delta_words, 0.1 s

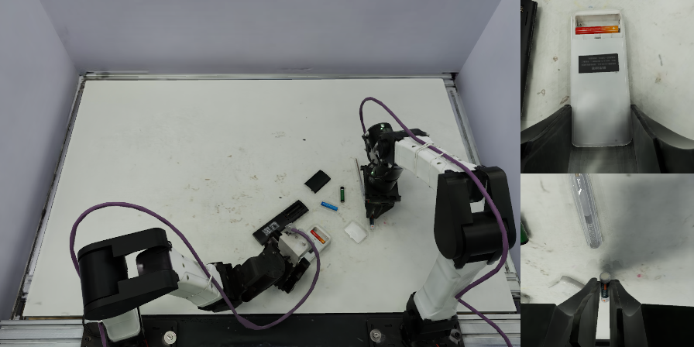R 275 919 443, -1 100 3, 100 1 -7, 8. L 76 928 323, 66 47 59, 66 0 -75, 54. Camera 947, 0 86 51, 100 0 0

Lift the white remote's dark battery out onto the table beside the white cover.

R down 7 near 3 tipnear 2 close 8 L left 17 down 23 near 8 tipnear 2 cw 1 tipleft 5 close 33
